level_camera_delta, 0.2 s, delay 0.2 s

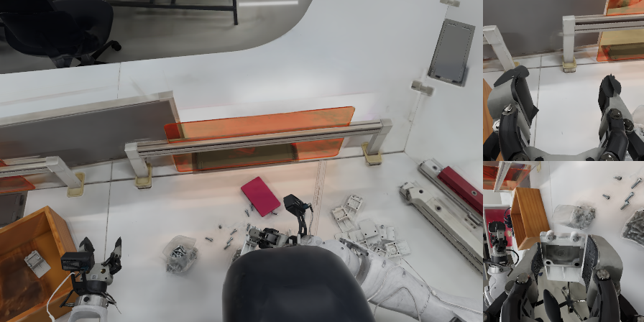R 22 1002 342, -75 50 45, 56 83 1, 44. L -387 983 319, -3 10 99, 100 1 2, 70. Camera 1257, -2 87 50, 100 2 0

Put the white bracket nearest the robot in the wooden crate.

R450484513506499513456 L551504499512511505501
